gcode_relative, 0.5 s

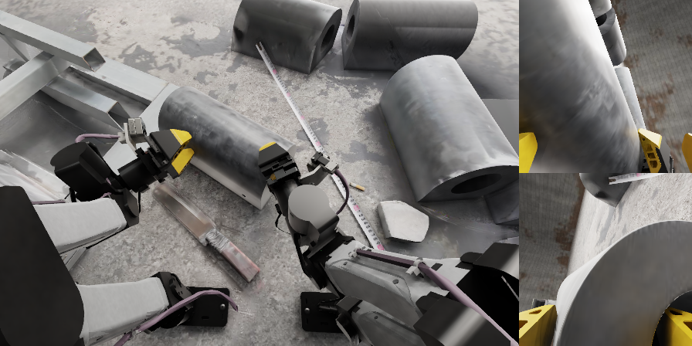R 297 -12 130, 93 32 -17, -5 -33 -94, 63. L 306 176 150, 67 -74 -7, -19 -26 95, 94. Camera 57 4 559, 42 3 -91, 4 -100 -2

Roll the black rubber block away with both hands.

T1 G91 G1 X-15.3 Y22.2 Z-6.8 A0.4 B1.5 C7.4 S56.2
T2 G91 G1 X5.2 Y28.8 Z-5.8 A0.7 B1.4 C8.3 S94.0
